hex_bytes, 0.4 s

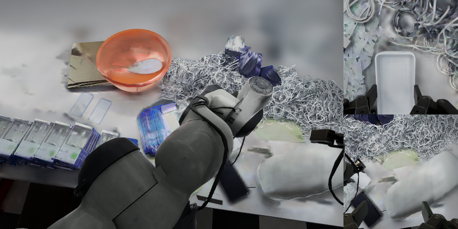R 417 552 198, 9 94 32, 96 0 -29, 88. L 239 855 350, -1 100 0, 88 1 47, 63. Camera 898, 0 89 46, 100 0 0

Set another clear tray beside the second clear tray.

8008008008008008000167F77DE6DC81B7FF80049D
